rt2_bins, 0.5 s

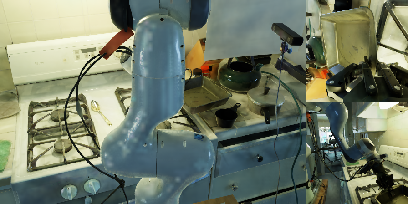R 518 -248 87, 16 -65 -75, -16 73 -67, 18. Camera -505 152 769, 81 -23 -54, -27 -96 0

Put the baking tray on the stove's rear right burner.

0 203 201 126 129 129 113 255
